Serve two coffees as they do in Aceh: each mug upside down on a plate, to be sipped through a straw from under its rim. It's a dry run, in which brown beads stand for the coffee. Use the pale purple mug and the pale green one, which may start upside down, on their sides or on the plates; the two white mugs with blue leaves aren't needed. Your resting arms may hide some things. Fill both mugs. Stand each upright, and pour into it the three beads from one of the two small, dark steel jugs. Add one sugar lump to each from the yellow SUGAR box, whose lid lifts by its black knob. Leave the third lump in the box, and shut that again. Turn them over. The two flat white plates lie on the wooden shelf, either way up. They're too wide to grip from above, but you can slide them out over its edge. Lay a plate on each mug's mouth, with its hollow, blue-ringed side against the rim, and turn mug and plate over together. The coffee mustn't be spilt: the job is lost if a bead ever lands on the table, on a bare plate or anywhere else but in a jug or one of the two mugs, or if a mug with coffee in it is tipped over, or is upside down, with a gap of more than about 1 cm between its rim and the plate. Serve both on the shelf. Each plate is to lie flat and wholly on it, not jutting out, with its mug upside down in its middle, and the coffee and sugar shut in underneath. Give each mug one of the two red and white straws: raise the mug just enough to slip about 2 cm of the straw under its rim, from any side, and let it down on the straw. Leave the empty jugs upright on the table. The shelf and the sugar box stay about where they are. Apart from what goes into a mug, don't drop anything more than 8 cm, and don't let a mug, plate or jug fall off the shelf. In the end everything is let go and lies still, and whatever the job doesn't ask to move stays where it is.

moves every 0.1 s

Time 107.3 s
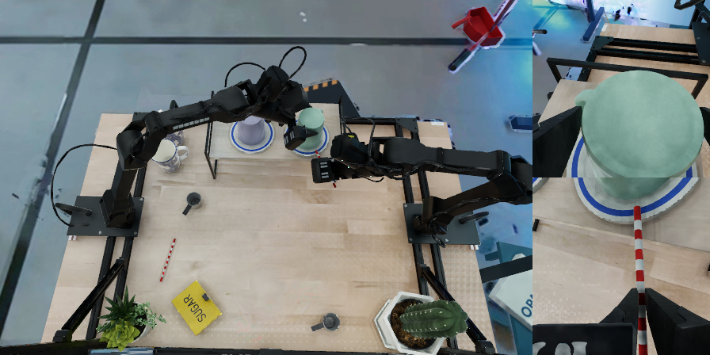C566 R547710352458585532590534528005 L538696383584553511513500401075

L500501501500499500460
L500500500500500500460
L500500500500500500460
L500500500500500500460
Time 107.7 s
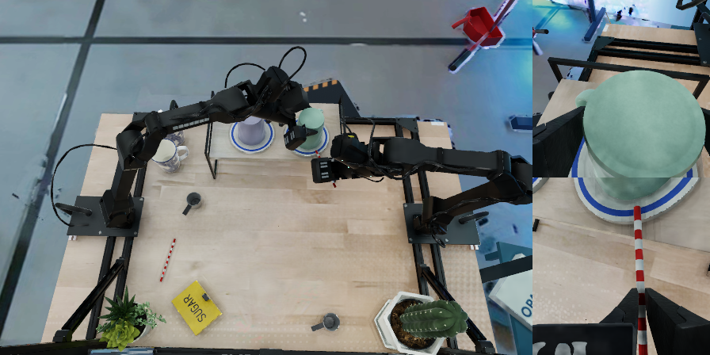C566 R547710352458585532590534528005 L538696383584553511514499401072

hold
hold
hold
hold
